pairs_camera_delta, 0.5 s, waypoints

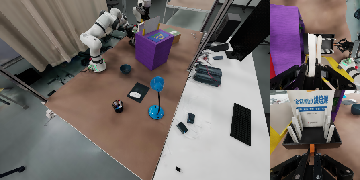R -36 -777 1499, 45 86 23, -79 50 -36, 15. L 109 -781 1145, -4 42 91, -64 -71 30, 20. Camera 861, -1 -59 -81

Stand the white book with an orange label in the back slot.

R: position x=+1 y=-2 z=+3 rotation rx=+0.5 ry=-1.0 rz=-0.5 grip=-15 | L: position x=-11 y=+24 z=+41 rotation rx=-1.5 ry=+0.4 rz=-0.3 grip=-20
